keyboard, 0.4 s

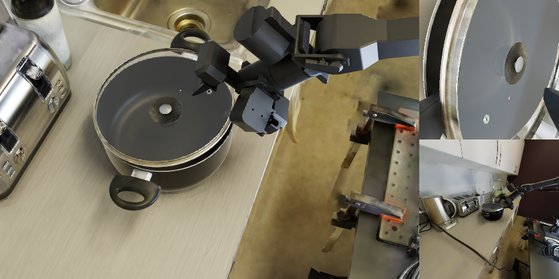R 7 684 474, -68 72 11, -71 -69 12, 72. Camera 830, 0 86 51, 100 0 0

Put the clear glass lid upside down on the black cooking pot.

> d10 r5 s2 k1 l3
